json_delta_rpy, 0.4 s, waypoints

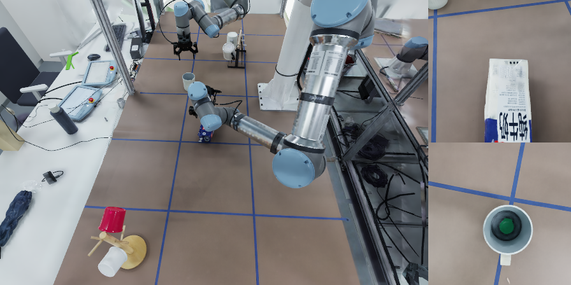R 605 -130 190, -1 1 -100, 99 16 0, 87. L 458 344 160, -5 -37 -93, -99 16 -1, 88. Camera 384 1125 1028, 2 -58 -81, -100 -4 0

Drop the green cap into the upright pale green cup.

{"right": {"position": {"x": 3.3, "y": -14.2, "z": 14.4}, "rotation": {"roll": -0.1, "pitch": 0.0, "yaw": 0.2}}, "left": {"position": {"x": -0.7, "y": 6.3, "z": 41.4}, "rotation": {"roll": 0.0, "pitch": 0.0, "yaw": -0.1}}}
